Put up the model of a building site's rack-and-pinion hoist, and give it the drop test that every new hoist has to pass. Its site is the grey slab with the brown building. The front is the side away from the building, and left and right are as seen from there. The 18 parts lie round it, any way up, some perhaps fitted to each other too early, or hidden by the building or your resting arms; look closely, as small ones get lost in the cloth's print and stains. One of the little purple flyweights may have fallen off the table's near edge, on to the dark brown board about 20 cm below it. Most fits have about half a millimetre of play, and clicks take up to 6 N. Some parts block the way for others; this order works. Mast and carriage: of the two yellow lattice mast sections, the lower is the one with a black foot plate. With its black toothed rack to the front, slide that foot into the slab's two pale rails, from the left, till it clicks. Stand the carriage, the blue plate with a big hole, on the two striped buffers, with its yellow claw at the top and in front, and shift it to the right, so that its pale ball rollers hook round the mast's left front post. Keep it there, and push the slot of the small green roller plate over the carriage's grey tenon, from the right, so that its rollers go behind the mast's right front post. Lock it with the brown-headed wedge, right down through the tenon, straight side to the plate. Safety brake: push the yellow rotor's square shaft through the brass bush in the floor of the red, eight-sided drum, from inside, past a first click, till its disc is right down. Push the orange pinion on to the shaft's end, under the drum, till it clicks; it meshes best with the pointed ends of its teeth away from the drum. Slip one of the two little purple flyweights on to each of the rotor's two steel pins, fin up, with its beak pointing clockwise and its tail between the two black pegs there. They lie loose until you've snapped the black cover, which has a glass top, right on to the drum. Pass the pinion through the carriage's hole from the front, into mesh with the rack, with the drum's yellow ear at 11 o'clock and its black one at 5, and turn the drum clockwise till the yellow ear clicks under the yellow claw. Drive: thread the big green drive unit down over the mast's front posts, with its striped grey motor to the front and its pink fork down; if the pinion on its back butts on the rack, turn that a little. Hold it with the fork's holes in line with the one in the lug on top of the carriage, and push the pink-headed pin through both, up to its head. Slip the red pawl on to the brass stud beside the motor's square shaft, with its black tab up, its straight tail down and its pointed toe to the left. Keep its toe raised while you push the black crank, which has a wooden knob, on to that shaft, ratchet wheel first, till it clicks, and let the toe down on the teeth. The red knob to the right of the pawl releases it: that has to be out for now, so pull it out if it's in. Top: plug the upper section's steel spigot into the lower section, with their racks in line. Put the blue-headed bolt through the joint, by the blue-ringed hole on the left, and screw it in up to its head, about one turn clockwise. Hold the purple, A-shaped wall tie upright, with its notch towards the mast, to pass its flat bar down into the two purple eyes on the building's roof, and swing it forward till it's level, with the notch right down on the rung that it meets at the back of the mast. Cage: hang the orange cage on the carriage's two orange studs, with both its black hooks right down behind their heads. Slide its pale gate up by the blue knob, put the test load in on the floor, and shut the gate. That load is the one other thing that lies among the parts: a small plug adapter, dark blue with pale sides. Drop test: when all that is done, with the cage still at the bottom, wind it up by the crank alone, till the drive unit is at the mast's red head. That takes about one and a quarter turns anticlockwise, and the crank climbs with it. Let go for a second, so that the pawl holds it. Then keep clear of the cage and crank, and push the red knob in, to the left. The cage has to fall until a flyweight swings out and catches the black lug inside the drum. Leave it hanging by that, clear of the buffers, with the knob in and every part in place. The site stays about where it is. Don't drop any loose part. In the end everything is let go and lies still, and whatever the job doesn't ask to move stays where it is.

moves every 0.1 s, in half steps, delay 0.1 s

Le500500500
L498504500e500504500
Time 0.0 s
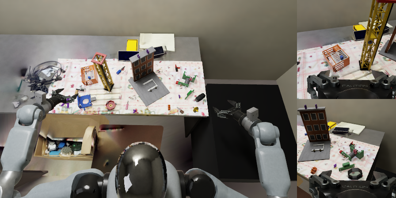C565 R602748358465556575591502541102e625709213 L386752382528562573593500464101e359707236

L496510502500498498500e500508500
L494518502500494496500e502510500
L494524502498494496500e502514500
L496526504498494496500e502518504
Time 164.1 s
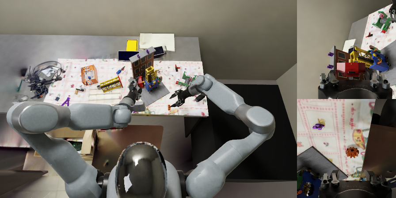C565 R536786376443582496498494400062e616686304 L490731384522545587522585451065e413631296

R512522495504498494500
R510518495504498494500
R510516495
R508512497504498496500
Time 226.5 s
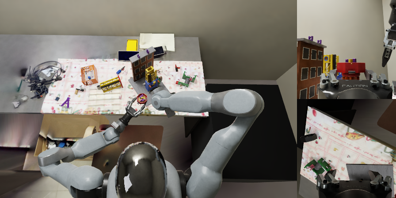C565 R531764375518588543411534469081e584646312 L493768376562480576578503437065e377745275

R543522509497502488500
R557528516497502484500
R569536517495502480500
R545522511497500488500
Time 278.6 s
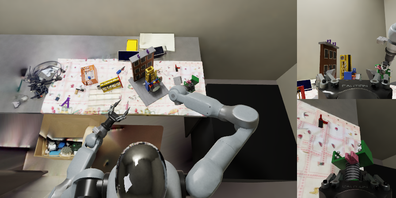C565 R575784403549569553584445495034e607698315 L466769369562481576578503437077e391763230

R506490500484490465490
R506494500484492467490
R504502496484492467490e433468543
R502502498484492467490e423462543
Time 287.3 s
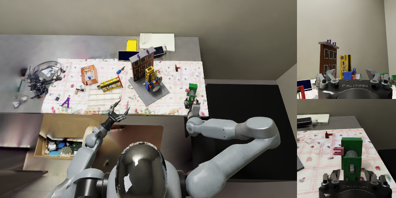C565 R576797390515553583599500483061e621691297 L466769369562481576578503437077e391763230

hold
hold
R500502500500500500460
R500500500500500500460
R500500500500500500460
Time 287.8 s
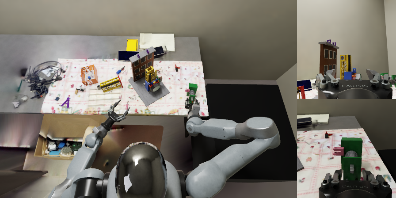C565 R576797390515553583599500483045e621691297 L466769369562481576578503437077e391763230

R498500500500500500461
R498500500500500500461
R498500500500500500461
hold
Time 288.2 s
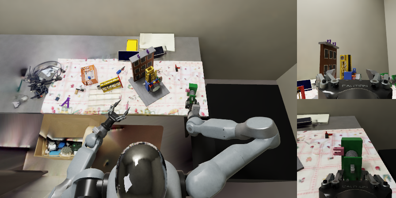C565 R576797390515553583598500483040e622691297 L466769369562481576578503437077e391763230

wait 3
R498484500 L528510500494498500500
R498470500500498498490 L556520502490496503500
R498460504 L574518499490498503500
R500470504 L544508499
R488474507505494492490 L544508499496498502500
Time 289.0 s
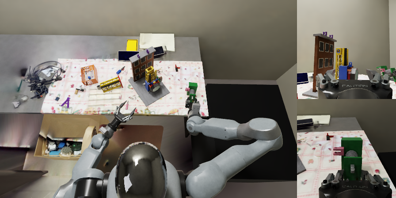C565 R575793390514554583599499484040e622689296 L476773369561488578579500439077e396766230

R481470509509490481490 L556520504492496505500
R471464510509488479490e487498521 L574518499490496503500
R480476505505494490490e495502508 L544508501
R480476507507494489490 L546506499496498500500e513510511
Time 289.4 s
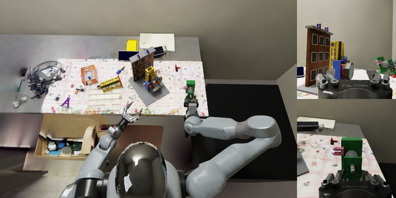C565 R572787391515548586599488489040e621688298 L486777370559494581581499441077e401770230

R477470510509490481490 L556518504492496503500e521516517
R471466510507488480490 L574520499490498503500
R482476507505494488490 L546510499
R482474507507492487490 L544508501496498502500
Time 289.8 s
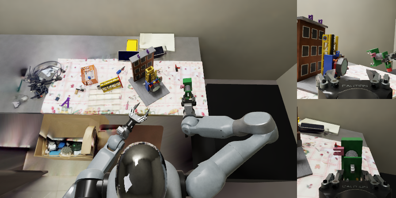C565 R568783392515543589597477494040e618686302 L497781370557499582582498443077e407773233

R479470509509490483490 L554520504492496505500
R473464510509490481490 L572520499490498503500
R482474507505494488490 L542514501494498502500
R477468510507490484490 L516504499
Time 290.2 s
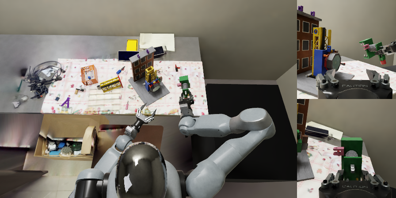C565 R563778394514537592594467499040e614684306 L508784371555505583584497445077e413777234

R467454514510484473490 L498502502
R457446515514482469490 L500500500
R459446515514484469490e479488519
R459452515512484469490e483490515
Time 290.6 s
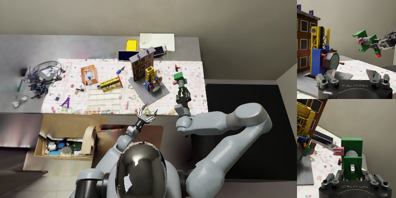C565 R557769396510528596586449505040e610681310 L509785371555505584584497446077e414777234

R459450515514484469490
R457450515514482469490
R461452515514484469490
R461452517514484469490e487488509
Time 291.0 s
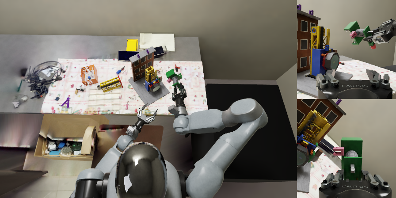C565 R548760399503517598571430510040e605678314 L509785371554505584584497446077e414777234

R459456515514482469490e492492505
R463458516514484471490
R461462517514484469490
R461464517514484469490
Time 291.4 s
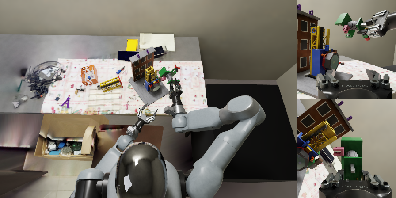C565 R539753401494509599552415511040e601676317 L509785371555505584584497446077e414777234

R463466516514484469490e492492503
R463470516514484469490e498498500
R467474516514486471490
R479486511509492481490
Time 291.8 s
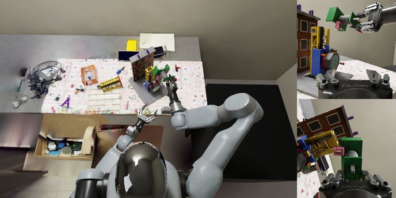C565 R531747404483503598530405508040e598673318 L509785371555505584584497446077e414777234

R483488511507492484490
R479488511509490479490e492494503
R477484512511490481490e492496503
R489488509505496492490
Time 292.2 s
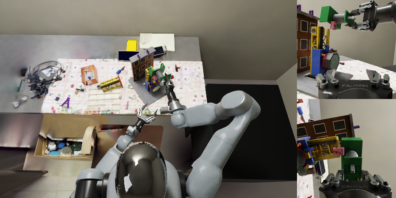C565 R526746406476500597516401504040e595671320 L509785371555505584584497446077e414777234

R490494505503496492490
R490494507505494490490
R489492509507494487490
R489492509507496487490
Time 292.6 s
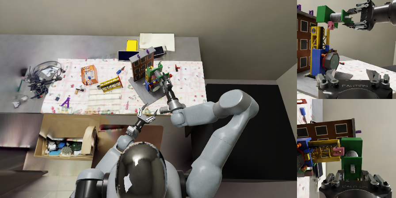C565 R523746407472500596509400502040e593670321 L509785371555505584584497446077e414777234

R486492507505494490490
R488492507505494490490
R498492506504498494490
R500494504
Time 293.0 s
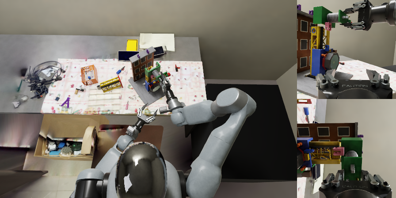C565 R521745408468499595502400500040e590669322 L509785371555505584584497446077e414777234

R502492502
R502494502
R502494502
R502494502
R502494502
R502494502
R502494502
R502496502
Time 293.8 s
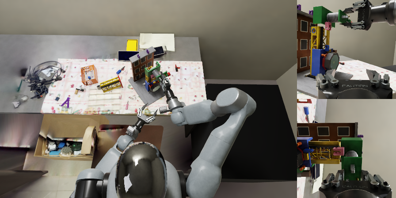C565 R521745408468499595502400500040e590668322 L509785371555505584584497446077e414777234

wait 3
R500504500
R500510498502500500490
R498516496
R498514496502500502490
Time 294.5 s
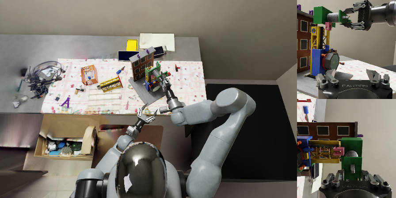C565 R521746408469498595502400498040e590669323 L509785371555505584584497446077e414777234

R498506498
R496504500
R496500500
R496498500
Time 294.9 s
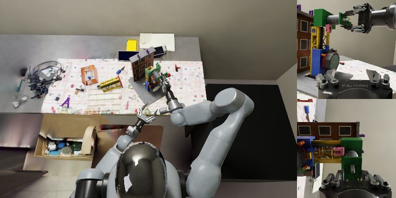C565 R521747408469497595502400498040e589671324 L509785371555505584584497446077e414777234

R496498498
R496500498
hold
R496500498
R496500498
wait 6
R498500498
R498508498
R498518498
R500520500
R500518502
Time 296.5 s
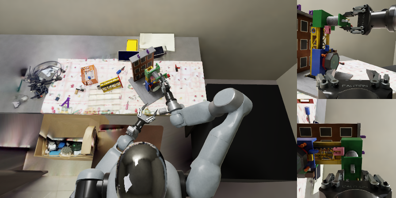C565 R520749407469497595502400497040e589673324 L509785371555505584584497446077e414777234

R500514500
R500512500
R498512500
R498512500
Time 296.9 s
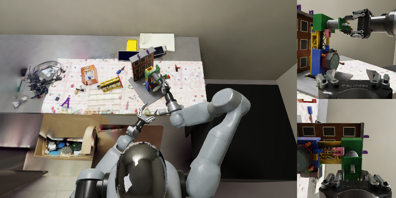C565 R520752407469497595502400497040e588675325 L509785371555505584584497446077e414777234

R498508500
hold
hold
hold
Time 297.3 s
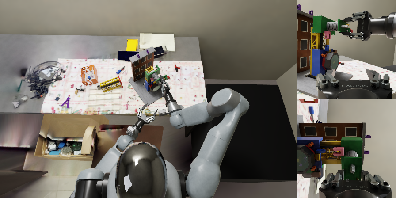C565 R520753407469497595502400497040e588677326 L509785371555505584584497446077e414777234

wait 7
R500508500
R500516500
R500520500
R500520500
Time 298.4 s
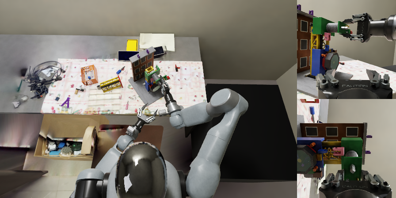C565 R520755407469497595502400497040e587678327 L509785371555505584584497446077e414777234

R500520500
R500520500
R500514500e512518497
R500512500e514518495
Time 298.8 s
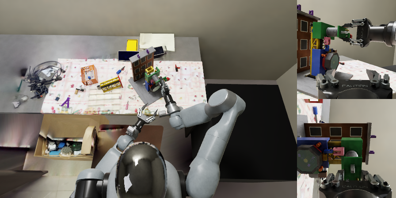C565 R520759407469497595502400497040e587682328 L509785371555505584584497446077e414777234

R500512502
R500512502
R500512500
R500512500
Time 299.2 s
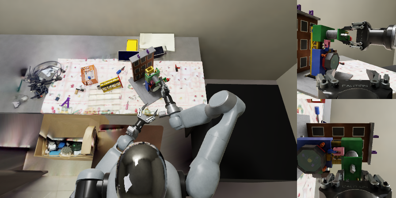C565 R520761408469497595502400497040e588685327 L509785371555505584584497446077e414777234

R500506500
hold
hold
hold
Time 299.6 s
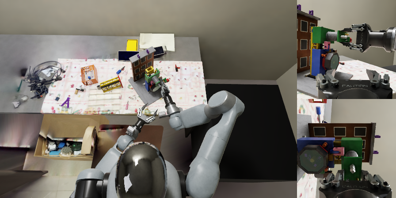C565 R520763408469497595502400498040e588686328 L509785371555505584584497446077e414777234

hold
L470512500496492502460
L442524498492484505460
L442524496492484505470
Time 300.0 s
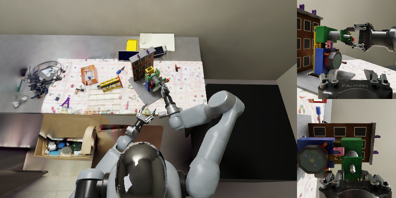C565 R520763408469497595502400498040e588686328 L505786371551507586586497449057e414777233

L444520496494484504488
L434522496492482507500
L439524494492484507500
L442518496494484506500
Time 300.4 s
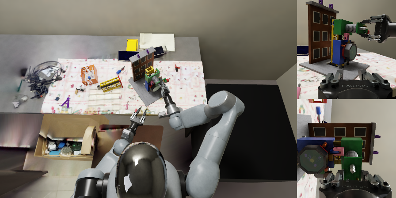C565 R520763408469497595502400498040e588686328 L493791370540514591592498460037e412774226

L436524496492482507500e485486481
L442522496494484504500e483488485
L444522496494484504500
L439524494492482507500
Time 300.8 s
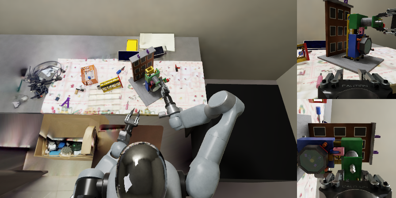C565 R520763408469497595502400498040e588686328 L480796369528520594596500472036e410772222

L444520496492484507500
L468510498496492502500
L474508498498494502500
L470512498496492502500
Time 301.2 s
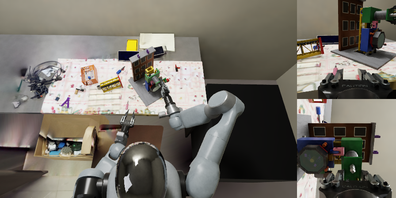C565 R520763408469497595502400498040e588686328 L471799369518524595598503480036e410771219

L470512498496492502500
L476508498498492502500
L482508497498494500500
L484508499498496500500e494496500
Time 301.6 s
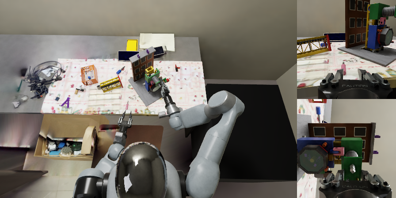C565 R520763408469497595502400498040e588686328 L466801368513526596599504485036e410771218

L482508499498496502500e492496501
L486508499498496502500
L488508497
L490506497498498500500
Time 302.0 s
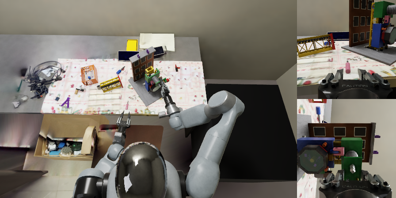C565 R520763408469497595502400498040e588686328 L463802368510527596599505488036e409770218

L492504499
L496502500
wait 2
L499506516
L500510530
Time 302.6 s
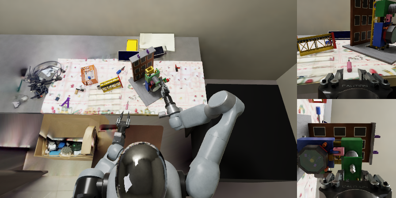C565 R520763408469497595502400498040e588686328 L462803369510528596599505489036e409770218

L502510532498500500500
L503510522
L503506518
L505508516
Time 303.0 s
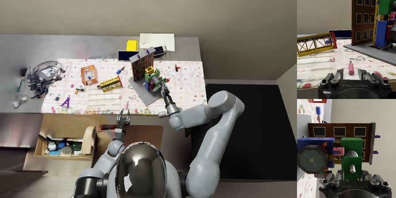C565 R520763408469497595502400498040e588686328 L462804374509529595599505489036e411773222

L505508514
L505506514
L505506514
L507506514
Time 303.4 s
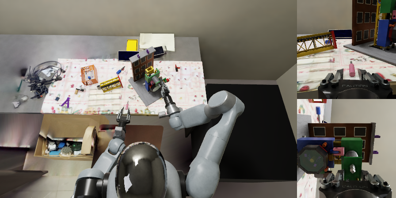C565 R520763408469497595502400498040e588686328 L462805377509529595599505489036e412774225

L507506508
L504504504
L504502500
L504500500
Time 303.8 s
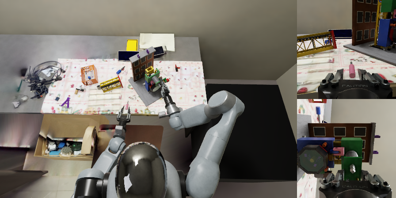C565 R520762408469497595502400498040e588686328 L462806379509529595599505489036e412775226

L504500500
L504500500
L504500500
L504500500
hold
L502500500500500498464
L502500500500500500464
L500500500500500500477
L500500500500500500488
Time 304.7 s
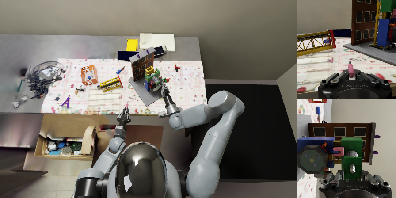C565 R520762408469497595502400498040e588686328 L463806379509529595599504489013e413775226

L498500500500500500488
L498500500500500500488
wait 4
L502476502
L504454504500504500490
L523436519502520500490
L540434531502532500490
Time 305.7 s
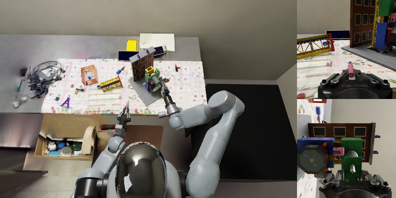C565 R520762408469497595502400498040e588686328 L465801379514530594599504485013e411774228

L543434537504536502490
L544438533502538502490
L542442533502536502490
L540444535502536500490
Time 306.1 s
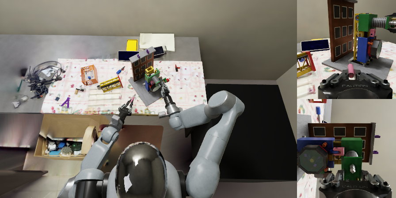C565 R520762408469497595502400498040e588686328 L475788386539529587591504458013e401771241

L542454533500536500490e460474587
L540460535500536502490e464472593
L538472530500532502490
L528484526500526502490
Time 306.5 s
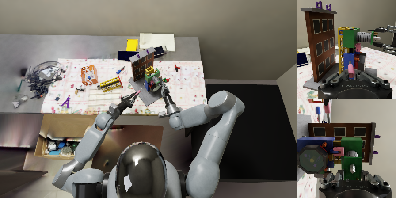C565 R520762408469497595502400498040e588686328 L485777392561528574576504435013e394767257

L523492521498520502490
L511496515498512502490
L513500511500510500490
L517502511500512500490
